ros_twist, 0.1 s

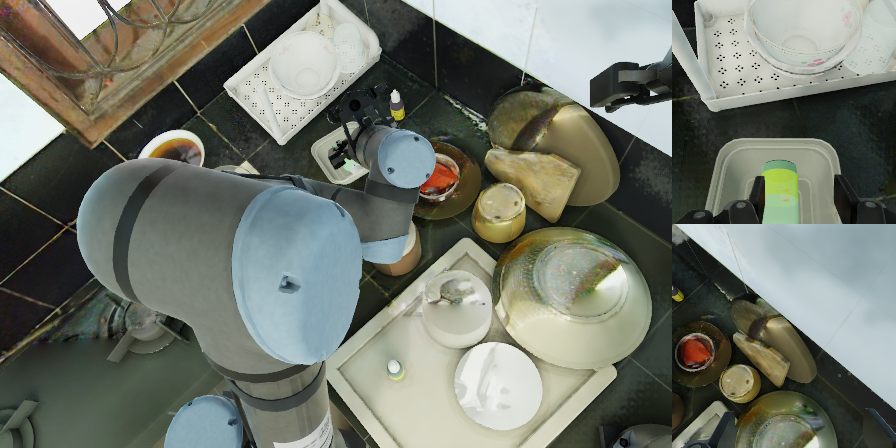R 362 -226 419, 42 0 -91, 0 -100 0, 88. L 556 167 98, 60 42 -68, 57 -82 0, 51. Camera 11 -17 887, 41 22 -89, 8 -97 -21

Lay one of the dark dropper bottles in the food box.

right_twist: {linear: {x: 0.000, y: 0.000, z: 0.000}, angular: {x: 0.00, y: 0.00, z: 0.00}}
right_gripper: {position: 0.088}
left_twist: {linear: {x: 0.152, y: -0.186, z: -0.054}, angular: {x: 0.14, y: -0.16, z: 0.31}}
left_gripper: {position: 0.051}
